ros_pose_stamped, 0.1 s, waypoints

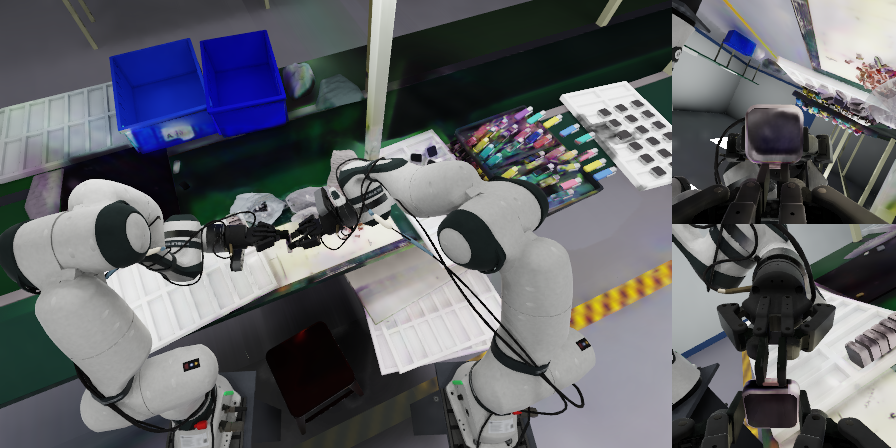R 428 140 168, -26 90 -34, 90 10 -42, 47. L 439 158 194, 6 -99 -9, 90 9 -42, 13. Camera -104 3 1147, 52 0 -86, -4 -100 -2
right_pose: {position: {x: 0.4280, y: 0.1400, z: 0.1680}, orientation: {x: -0.630, y: -0.523, z: -0.228, w: 0.526}}
right_gripper: {position: 0.0473}
left_pose: {position: {x: 0.4387, y: 0.1585, z: 0.1941}, orientation: {x: 0.379, y: 0.633, z: -0.557, w: 0.381}}
left_gripper: {position: 0.0129}

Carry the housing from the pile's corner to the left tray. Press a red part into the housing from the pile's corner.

right_pose: {position: {x: 0.4277, y: 0.1396, z: 0.1698}, orientation: {x: -0.633, y: -0.522, z: -0.227, w: 0.525}}
right_gripper: {position: 0.0076}
left_pose: {position: {x: 0.4388, y: 0.1586, z: 0.1925}, orientation: {x: 0.381, y: 0.628, z: -0.556, w: 0.389}}
left_gripper: {position: 0.0296}
